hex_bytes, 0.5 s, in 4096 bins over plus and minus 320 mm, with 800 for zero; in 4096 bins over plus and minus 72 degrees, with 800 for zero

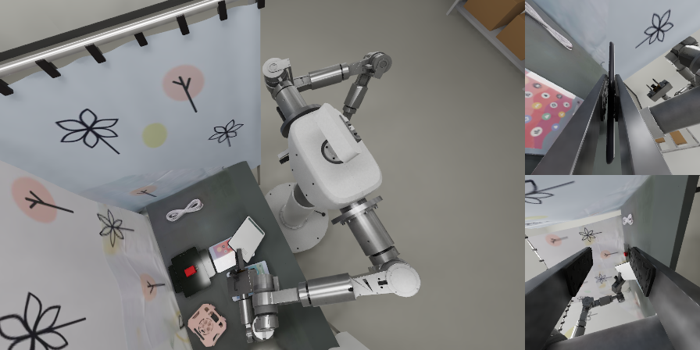R 93 1090 479, -86 14 -49, 21 97 -10, 45. L -109 1148 47, -18 13 98, 62 -75 21, 6. Camera 1302, 0 94 34, 100 0 0

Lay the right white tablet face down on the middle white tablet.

8008008008008008008588E566984A8D370860BFFF
